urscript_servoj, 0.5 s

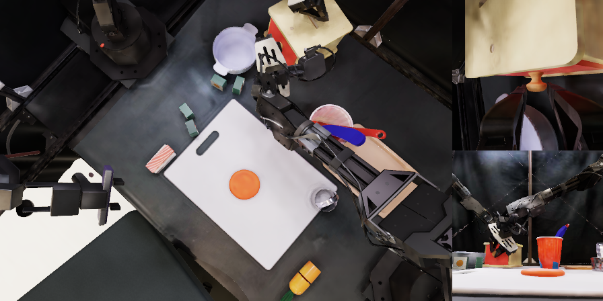R joints -8 48 -24 -65 49 154, 221 151 58, 73 38 -56, -20 -66 -72, 23. L joints 54 8 24 -63 28 84, 349 110 127, 26 -72 -64, 94 35 0, 53. Camera -106 10 705, 8 10 -99, 66 -75 -2
servoj([-0.1403, 0.8346, -0.4110, -1.1267, 0.8507, 2.6938]) # right
rq_move(145) # right
servoj([0.9340, 0.1480, 0.4125, -1.1011, 0.4819, 1.4638]) # left
rq_move(0) # left

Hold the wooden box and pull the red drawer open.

servoj([-0.1485, 0.8317, -0.4081, -1.1214, 0.8545, 2.6868]) # right
rq_move(255) # right
servoj([0.9339, 0.1792, 0.4363, -1.1569, 0.4638, 1.5221]) # left
